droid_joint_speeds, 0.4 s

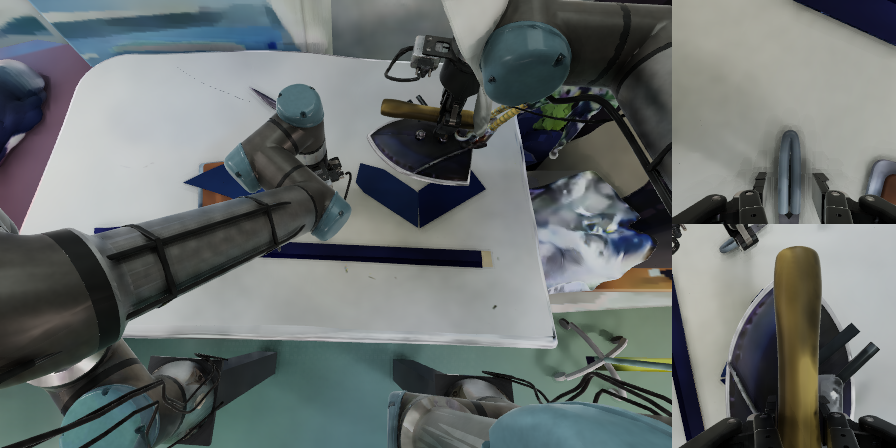R joints 87 -81 95 -104 -90 97, 550 -203 229, 0 -1 -100, 98 -18 0, 34. L joints 50 -66 111 -135 -90 -63, 503 58 18, 0 0 -100, -39 92 0, 41. Camera 158 -28 746, 32 3 -95, 6 -100 -2

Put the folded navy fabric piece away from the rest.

[0.00, 0.00, 0.00, 0.00, 0.00, 0.00, 1.00, 0.06, -0.23, -0.01, 0.25, 0.00, 0.06, 0.54]
